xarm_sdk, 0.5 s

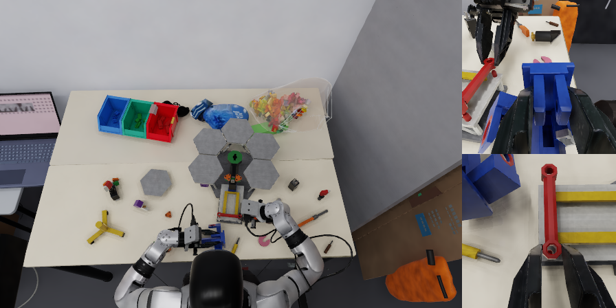R 281 -74 72, 9 71 -70, 99 -11 1, 15. L 199 12 97, 8 -97 -24, -100 -8 0, 24. Camera -16 -21 1102, 47 -2 -88, -1 -100 1
right.set_servo_cartesian([281.0, -74.4, 71.8, 179.0, -45.7, 84.4])
right.set_gripper_position(155)
left.set_servo_cartesian([199.1, 11.9, 97.0, -179.9, -76.3, -85.5])
left.set_gripper_position(249)

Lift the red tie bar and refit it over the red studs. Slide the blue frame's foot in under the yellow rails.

right.set_servo_cartesian([269.6, -95.5, 125.8, 186.5, -52.0, 80.7])
right.set_gripper_position(0)
left.set_servo_cartesian([198.0, 3.1, 109.2, -157.8, -72.9, -115.1])
left.set_gripper_position(0)
